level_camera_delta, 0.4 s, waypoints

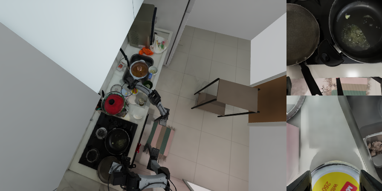R -147 1133 463, -28 93 24, 65 0 76, 53. L -173 907 -272, -45 88 16, 33 -1 94, 98. Camera 1222, 0 95 30, 100 0 0

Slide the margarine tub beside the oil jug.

R474564524500500500499 L500500500
